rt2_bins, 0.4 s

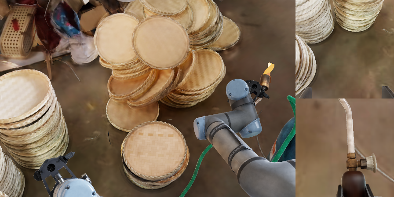R 339 -639 152, 3 -42 -91, -100 -7 0, 30. L 374 146 430, 50 0 -86, 1 -100 0, 88. Camera -93 210 1408, 47 -37 -80, -62 -79 0

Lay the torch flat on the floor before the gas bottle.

0 129 128 127 128 128 129 255 128 128 128 128 128 128 0
